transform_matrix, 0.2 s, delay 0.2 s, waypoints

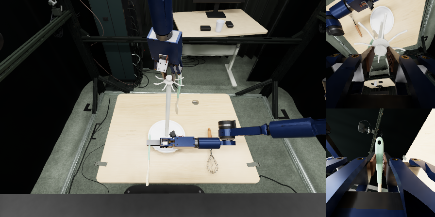R 328 58 202, 0 100 1, 31 0 -95, 13. L 462 -20 451, 29 -11 -95, 35 94 0, 26. Base. Camera 24 1 803, 64 0 -77, 0 -100 -1
right matrix: 0.950 0.311 0.003 0.328 -0.004 0.004 1.000 0.058 0.311 -0.950 0.005 0.202; gripper: 0.013
left matrix: -0.892 0.347 0.291 0.462 0.330 0.938 -0.106 -0.020 -0.310 0.001 -0.951 0.451; gripper: 0.026
base: 0.000 0.000 0.000

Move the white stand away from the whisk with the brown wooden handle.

right matrix: 0.952 0.306 -0.001 0.327 -0.003 0.012 1.000 0.059 0.306 -0.952 0.013 0.203; gripper: 0.000
left matrix: -0.892 0.343 0.294 0.454 0.325 0.940 -0.109 0.014 -0.314 -0.002 -0.949 0.452; gripper: 0.000
